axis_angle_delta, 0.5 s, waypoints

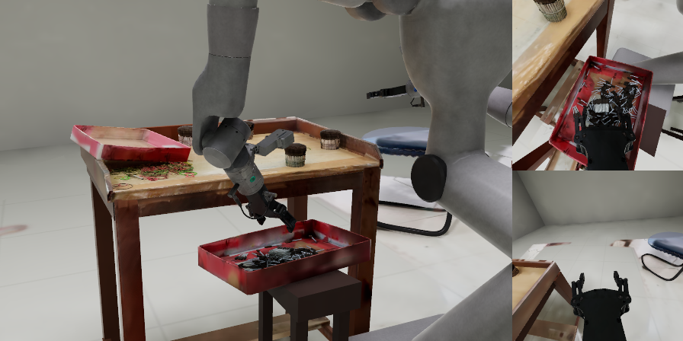R 569 -208 120, 95 17 -25, 17 -99 -4, 70. L 106 384 -68, 31 -55 -78, -87 -49 0, 70. Camera -901 875 348, 88 -39 -26, -40 -91 0

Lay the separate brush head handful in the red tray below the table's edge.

left position: -1.2 2.0 3.9; rotation: 0.75 0.66 0.00 0.5
